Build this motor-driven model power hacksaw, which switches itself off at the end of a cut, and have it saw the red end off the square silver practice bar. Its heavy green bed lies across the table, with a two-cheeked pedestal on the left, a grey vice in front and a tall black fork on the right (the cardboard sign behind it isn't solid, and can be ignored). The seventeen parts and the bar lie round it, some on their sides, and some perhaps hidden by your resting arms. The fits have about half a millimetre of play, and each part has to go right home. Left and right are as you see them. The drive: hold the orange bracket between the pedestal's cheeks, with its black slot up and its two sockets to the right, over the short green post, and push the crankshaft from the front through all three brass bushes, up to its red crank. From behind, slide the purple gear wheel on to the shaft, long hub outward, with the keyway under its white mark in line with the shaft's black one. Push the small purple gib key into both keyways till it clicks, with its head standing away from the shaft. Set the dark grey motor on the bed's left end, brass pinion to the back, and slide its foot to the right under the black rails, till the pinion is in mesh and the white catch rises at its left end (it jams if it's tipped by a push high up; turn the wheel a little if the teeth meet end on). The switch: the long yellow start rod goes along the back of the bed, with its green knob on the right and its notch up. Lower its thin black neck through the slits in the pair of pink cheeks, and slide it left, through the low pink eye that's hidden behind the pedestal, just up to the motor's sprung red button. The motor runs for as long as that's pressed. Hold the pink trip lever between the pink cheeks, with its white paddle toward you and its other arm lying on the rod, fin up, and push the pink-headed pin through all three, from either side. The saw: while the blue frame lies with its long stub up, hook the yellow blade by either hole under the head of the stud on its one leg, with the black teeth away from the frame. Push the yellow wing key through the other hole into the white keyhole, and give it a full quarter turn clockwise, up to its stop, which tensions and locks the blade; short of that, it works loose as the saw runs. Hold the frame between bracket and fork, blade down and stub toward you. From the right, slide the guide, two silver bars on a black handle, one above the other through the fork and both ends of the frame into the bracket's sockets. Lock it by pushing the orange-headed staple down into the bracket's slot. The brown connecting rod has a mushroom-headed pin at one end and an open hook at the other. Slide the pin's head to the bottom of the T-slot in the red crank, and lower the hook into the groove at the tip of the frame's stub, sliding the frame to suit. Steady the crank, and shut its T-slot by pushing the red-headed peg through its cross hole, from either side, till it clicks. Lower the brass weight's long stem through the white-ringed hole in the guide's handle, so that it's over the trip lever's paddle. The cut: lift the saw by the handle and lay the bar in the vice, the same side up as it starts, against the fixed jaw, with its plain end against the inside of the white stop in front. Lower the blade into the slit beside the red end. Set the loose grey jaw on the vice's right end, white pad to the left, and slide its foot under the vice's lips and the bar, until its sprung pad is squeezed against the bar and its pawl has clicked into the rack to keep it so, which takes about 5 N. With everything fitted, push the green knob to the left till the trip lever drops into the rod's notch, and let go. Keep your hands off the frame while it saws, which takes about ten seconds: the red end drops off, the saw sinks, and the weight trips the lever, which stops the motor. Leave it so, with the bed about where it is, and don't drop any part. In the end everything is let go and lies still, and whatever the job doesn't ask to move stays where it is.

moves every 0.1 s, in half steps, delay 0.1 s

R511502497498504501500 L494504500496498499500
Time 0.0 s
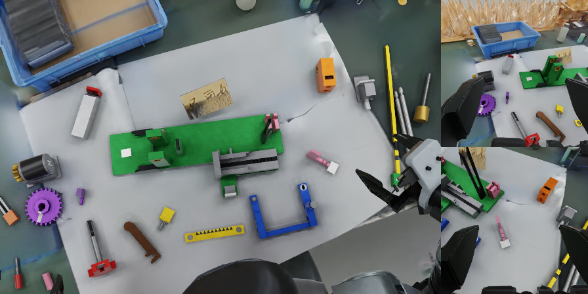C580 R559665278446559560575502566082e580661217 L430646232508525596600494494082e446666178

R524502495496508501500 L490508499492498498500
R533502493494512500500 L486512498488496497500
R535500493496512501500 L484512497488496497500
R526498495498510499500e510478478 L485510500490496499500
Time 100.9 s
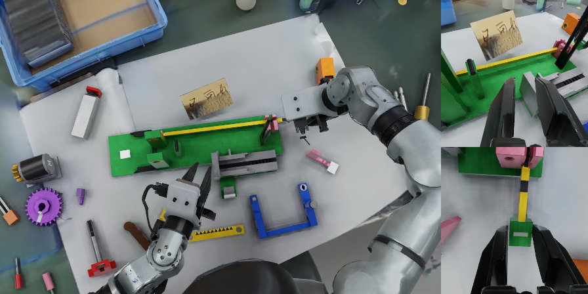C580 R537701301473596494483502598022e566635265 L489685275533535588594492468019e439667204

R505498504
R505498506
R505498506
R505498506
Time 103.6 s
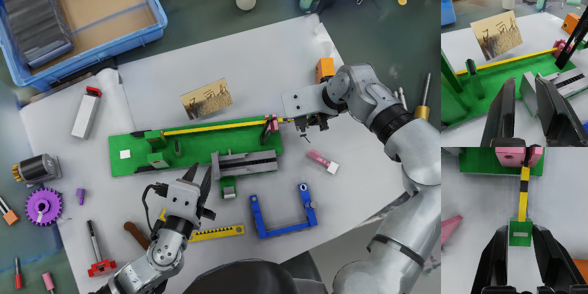C580 R538701301474596490482506598022e565635266 L489685275533535588594492468019e439667204

R503498503
R503498503
R501498502
R503498503
R503498503
R503498505
R503498505
R503498503
hold
R503498503
R503498505
R503498505
R503498503
R501498502
R503498503
R503498503
R503498505
R503498503
R503498505
R503498503
R503498503
R503498503
R503498505
R501498502
R499498502
R498498501
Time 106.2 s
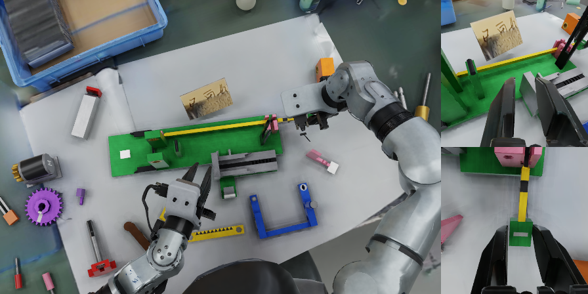C580 R538701301474596489482507598022e564635266 L489685275533535588594492468019e439667204

R495500503
R493500502
R491500502
R489500501
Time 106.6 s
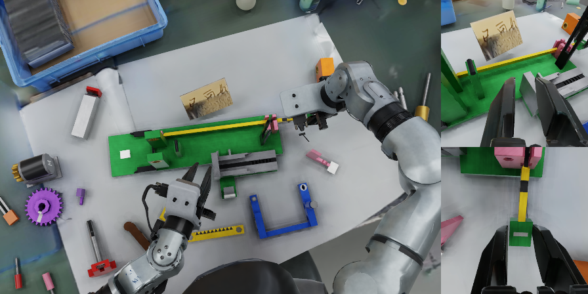C580 R537701301475596489482507598022e564635267 L489685275533535588594492468019e439667204

R489500501
R487500501
R487500501
R487500501
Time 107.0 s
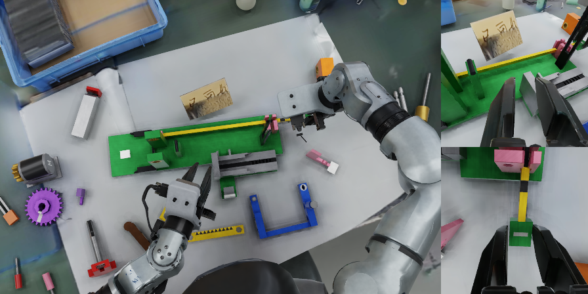C580 R536701301475596489482506598022e564635267 L489685275533535588594492468019e439667204

R485500500
R484500499
R480500498
R477500500
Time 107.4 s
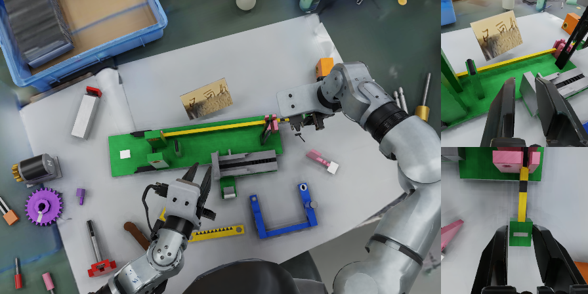C580 R536701301476597490484506598022e564635267 L489685275533535588594492468019e439667204

R478500498
R484500499
R488500499
R488500499
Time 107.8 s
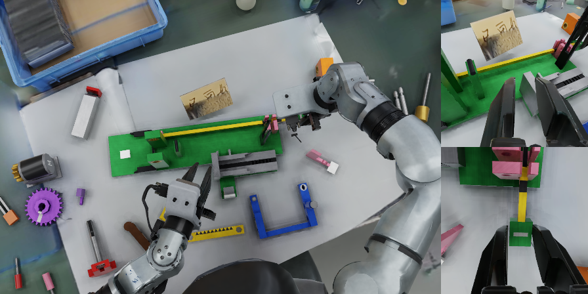C580 R535701301476597490483506598022e563635267 L489685275533535588594492468019e439667204

R490500499
R490500499
R490500499
R490500499
R490500499
R488500499
R488498499
R488498499
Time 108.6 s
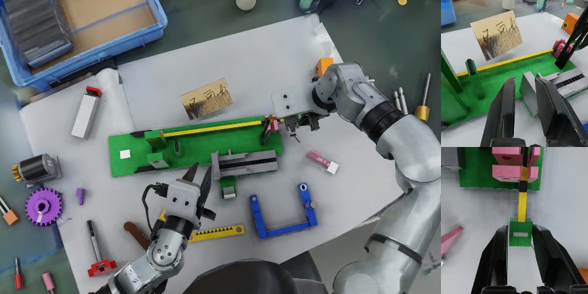C580 R534701300476597490483506598022e563635267 L489685275533535588594492468019e439667204

R488498499499500502490
R490498499
R492498500
R494498500
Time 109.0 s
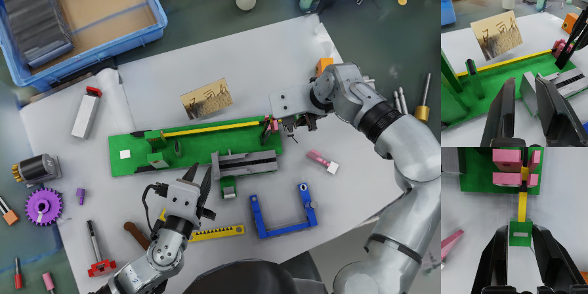C580 R533701300476597490483506598022e563635267 L489685275533535588594492468019e439667204

R496498501
R496498501
R496498501
R496498501
R496498501
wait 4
R501500502500500500514
R504500501501500498511
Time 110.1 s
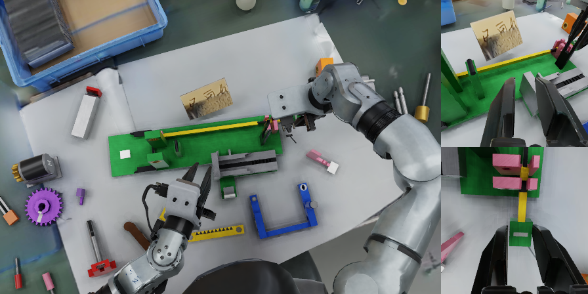C580 R532701300475596489482506598023e562635268 L489685275533535588594492468019e439667204

R507502504501502496508
R516500511504506495500
R518500511504506495500
R518500511504506495500
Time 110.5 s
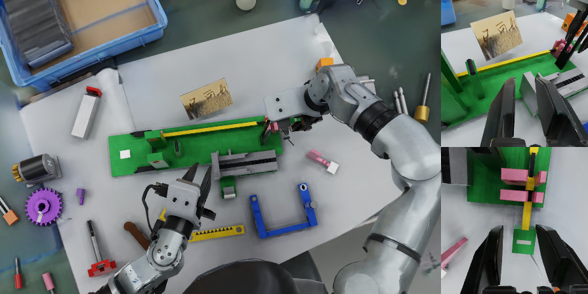C580 R530701299474596487480508598032e562635268 L489685275533535588594492468019e439667204

R518500511504506495500
R518500511504506495500
R518500511504506495500
R518500511504506495500
R518500511504506495500
R518500511506506495500
R516500511504504495500
R510500507
R509500507
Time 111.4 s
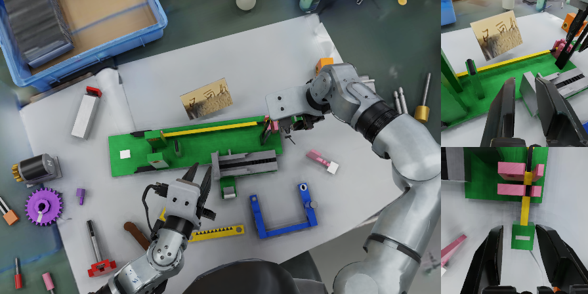C580 R531701299475596488481508598032e562635268 L489685275533535588594492468019e439667204

R507500504
R507500504
R507500504
R507500504
R507500504
R507500504
R507500504
R507500504
R507500504
R507500504
R505500504
R505498504
R511480505 L497490497496504507507
R515462506 L493478496490506512507
R517458505 L490484493486508513500
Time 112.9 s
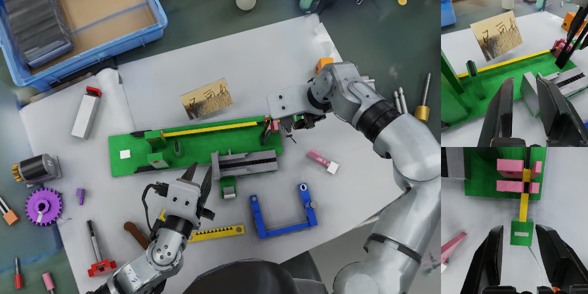C580 R532699300476596488481507598032e562634268 L488684275533537587594494466023e438666205

R512466501502498501500 L488502490484506512500
R510468501502496501500 L486514490484506512500
R508466500501494502500 L486514492486506513500
R508474502 L489510495489504509500
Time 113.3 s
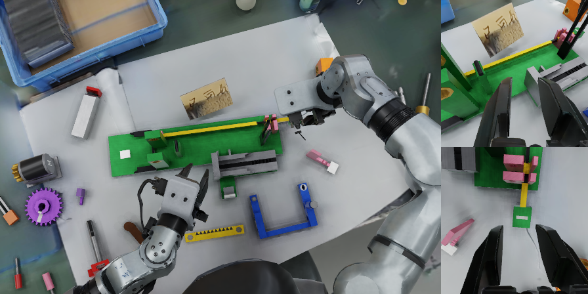C580 R535693300476596488480507598032e565631266 L486684273533547582593499463025e435662208

R509480498502490501500 L485512494487504509500
R508484494502484501500 L477516493487504511500
R509482492501480502500 L471520492483504514500
R509482490501480502500 L471522492483502514500
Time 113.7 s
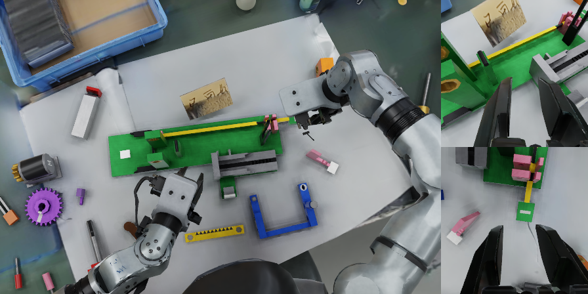C580 R536690299476596486473507596032e566629265 L483686272533555577591502460025e433658209

R509486492501480502500 L469520491483502514500
R507490491503482503500 L467520493484500512500
R506492493503482503500 L467518493485500510500
R509494492501484502500 L467518493485500510500
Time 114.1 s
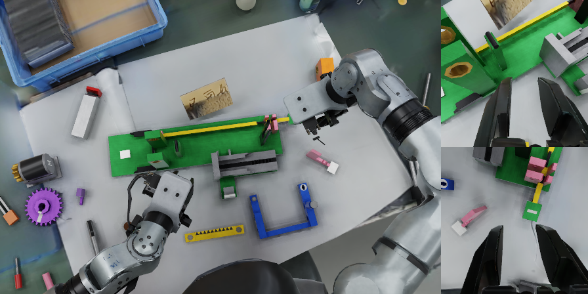C580 R537687297476596484462506592032e567628264 L479690270529564571590506457025e432655209

R507498490499484502500 L467516493487500511500
R509498490499486502500 L467514493487498511500
R509498492501486502500 L465512492487498511500
R509500492501486502500 L465510492487498509500
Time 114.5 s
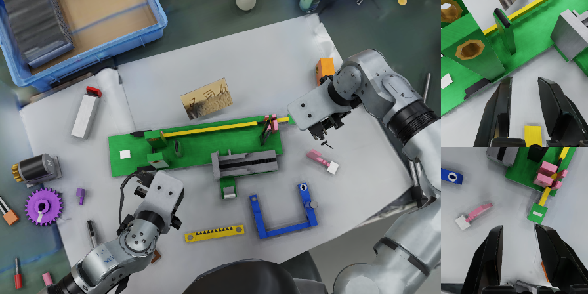C580 R538687295477595481452506587032e568628264 L474693268525572565589508456025e431652209

R509500492502488501500 L462510493487498509500
R509500492500488500500 L464510494489496509500
R509500492499488502500 L466508494489496509500
R509500492499488502500 L467508493490496507500
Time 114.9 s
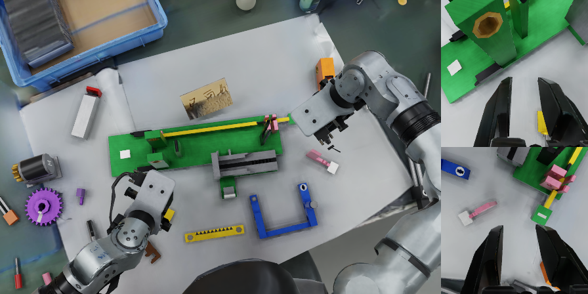C580 R539687293478595479443505582032e569628263 L468695266520578559589510456025e430649208

R508500494501488502500 L465506492490496507500
R508500494502490501500 L463506491490494507500
R509502492500490500500 L463506491490494507500
R507502491499488502500 L461504491488494507500
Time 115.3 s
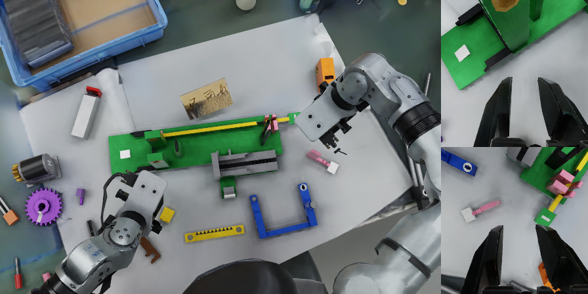C580 R540686292479595478437504578032e569628263 L463697264516583553589511456025e429646208

R507502490499488502500 L460504493487494509500
R506502493499492502500 L468502495490494505500
R506502493499492502500 L469504491492494506500
R506502493499490502500e498490501 L466502488490494505500
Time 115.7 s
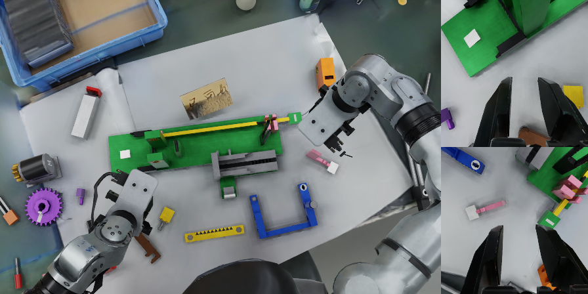C580 R540687291479595476432504573032e570628263 L458697263512586549589512457025e429644208

R506502493502490501500e498490501 L462502489490492505500
R507504490499490502500 L462502489490492505500
R508508488498490501500 L462500489490492505500
R507506490498490501500 L462500489490492507500
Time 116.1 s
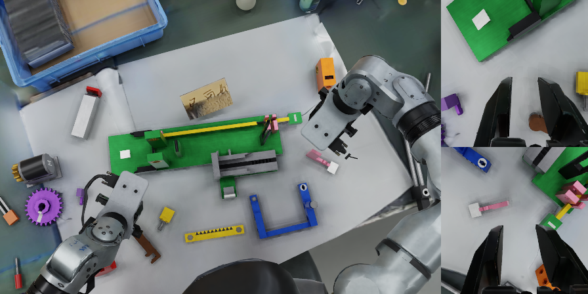C580 R541686289481595475427503568032e569627263 L453698260508590544590513458025e428642207

R509506492498492499500 L463498491490492505500
R507506490500490500500 L464498488490490505500
R509506490500490500500 L463498485490490505500
R507506490498490501500 L463496485490490505500
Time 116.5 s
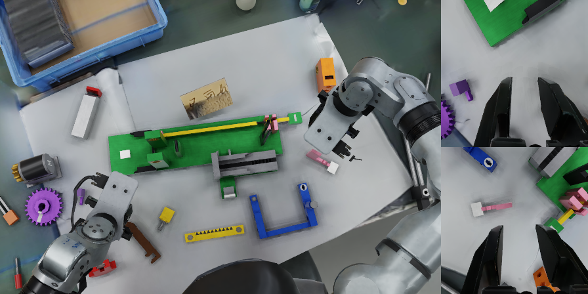C580 R541687288482595474422502563032e569627263 L448698258503592539591513461025e428641206

R507506491498490501500 L462496487491490504500
R507504491499492502500 L462496487491488504500
R507504490500490500500 L462496487490488505500
R507506491500492500500 L464496488492490506500
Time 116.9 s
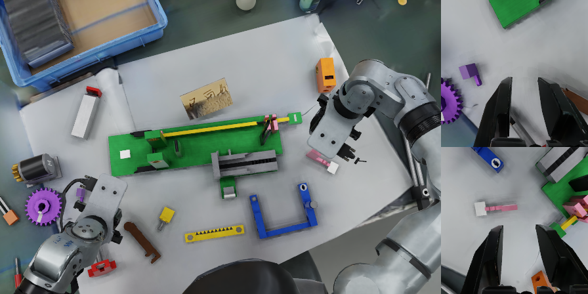C580 R542687286483595472417502556032e570627263 L442698255499595533592514464025e428638205

R505506491499492502500 L465494484491488504500
R504506493499492502500 L463492483491488504500
R504504493499494502500e495494503 L461492483491486504500
R506504495500494500500e495492503 L463492483493486504500
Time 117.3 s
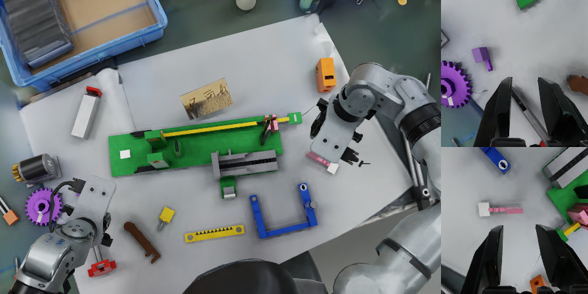C580 R542687286484595472414501551032e570627263 L437697252495596527594514468025e428637205

R507506491498494499500 L463492483493486504500
R507508490496494501500 L465492484493486502500
R502504494 L469492485493488502500
R503504497 L467490484493486502500
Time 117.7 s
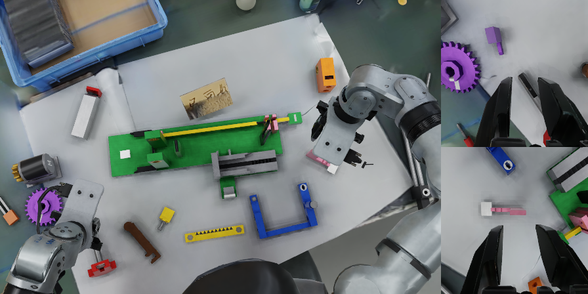C580 R543687285485594471412501547032e569626263 L433697250492597522595514472025e428635204

R503504497 L466488482493486502500
R503504497 L464488481493484502500
R503504497 L464488481493484502500
R503504497 L464488481493484502500
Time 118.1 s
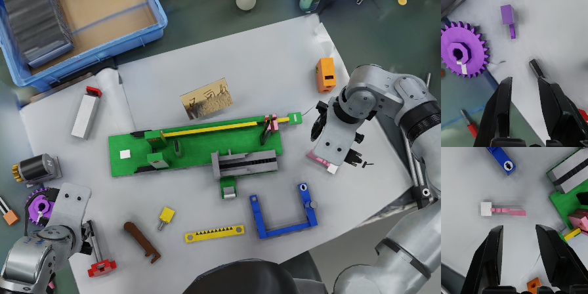C580 R543687284485594470411501546032e569626263 L428696246491598516597512479025e428634203

R505504497 L462488479493484504500
R505504497 L465486477495482503500
R504504499 L467486476495480503500
R504504499 L469486477494480500500
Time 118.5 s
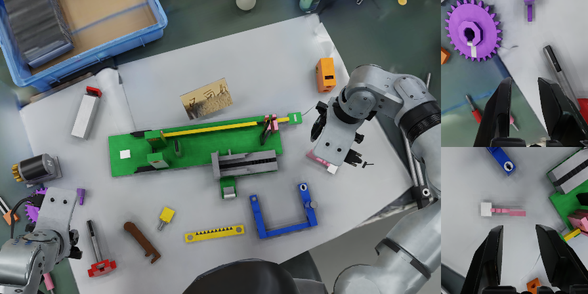C580 R543687284485594470411501546032e569626263 L423694243489599512598513485025e429632202

R504504499 L474488476494480498500
R503504497 L470486475494480498500
R503504497 L476490483498484501500
R502504499 L479490479496482499500
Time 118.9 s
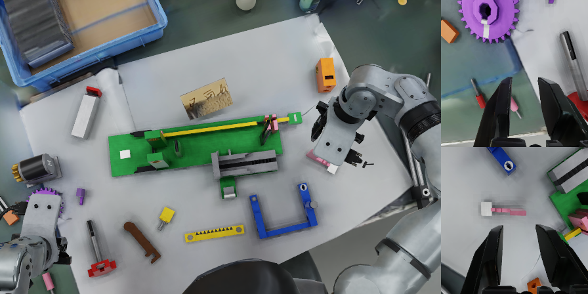C580 R543687284485594470411501546032e569626263 L420693239488599507599512494025e429631201

R502504499e496492501 L476488476496480499500
R503504497e495490503 L475488470495476496500
L475488470495476496500
R501504496 L482492476497480497500
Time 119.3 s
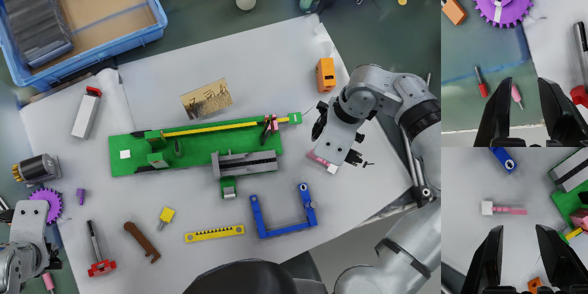C580 R543688284486594470411501546032e568625263 L416691236489599503599511503025e429629200

L484492475499478496500
L485494473499476496500
L482492474500474494500
L486494477500476494500
